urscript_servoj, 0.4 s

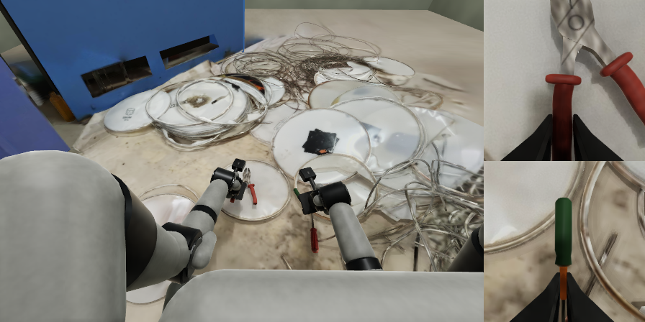R joints 15 7 -7 -112 -25 64 -29, 504 -160 91, 46 14 -88, 31 -95 1, 5. L joints -9 -3 -12 -64 -8 43 -11, 588 89 46, 47 -18 -87, -36 -93 0, 17. Torso joints 14. Base. Camera 64 60 748, 70 1 -71, 1 -100 0
servoj([0.2623, 0.1192, -0.1255, -1.9630, -0.4409, 1.1242, -0.5034]) # right
rq_move(239) # right
servoj([-0.1645, -0.0481, -0.2064, -1.1156, -0.1409, 0.7438, -0.1978]) # left
rq_move(206) # left
set_torso([0.014])
set_base([0.000, 0.000, 0.0000])

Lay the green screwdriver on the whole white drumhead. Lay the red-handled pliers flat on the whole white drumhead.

servoj([0.0986, 0.0512, -0.0813, -1.7301, -0.4391, 1.0495, -0.5150]) # right
rq_move(255) # right
servoj([-0.2022, -0.0988, -0.1570, -0.9731, -0.1910, 0.6506, -0.2087]) # left
rq_move(255) # left
set_base([0.000, 0.000, -0.0001])
